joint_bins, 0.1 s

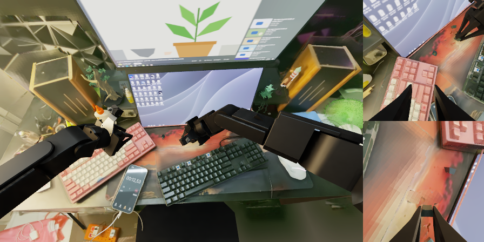R joints -38 17 71 -67 27 45 -7, 505 11 43, 5 58 -81, 75 51 42, 16. L joints 5 -50 -37 108 42 -3 -40, 462 212 163, 49 -42 -77, -65 -76 0, 31. Torso joints 0. Base. Camera 218 24 655, 51 0 -86, -1 -100 -1

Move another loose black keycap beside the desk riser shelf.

132 128 121 131 121 126 130 32 128 128 128 128 128 128 128 83 128 128 128 128
